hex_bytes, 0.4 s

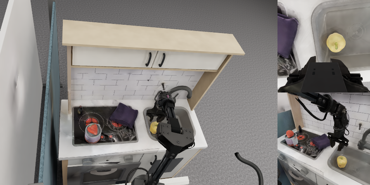R 260 817 543, -1 100 0, 100 1 7, 27. Camera 948, 17 76 63, 97 -22 0

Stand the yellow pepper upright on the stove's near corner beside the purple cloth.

8318AE8D67F97FD89D7A7
